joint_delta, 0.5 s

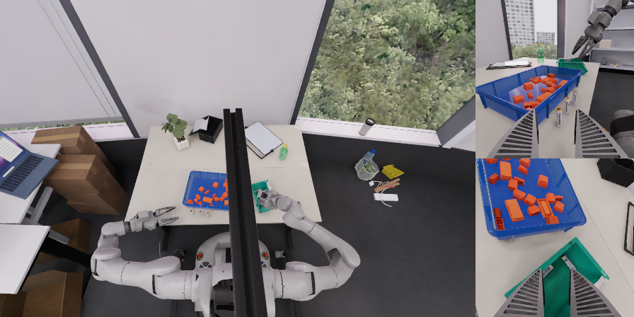R joints -55 -64 -23 -143 12 -71 38, 507 -165 118, 52 29 -81, 83 -39 39, 40. L joints 31 80 98 -60 -93 -53 -78, 412 342 97, 40 -88 -27, -91 -41 0, 59. Camera -92 4 1378, 57 -2 -82, -1 -100 2

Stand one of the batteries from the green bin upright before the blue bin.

R926533060609314517715501 L500500499500500500500501
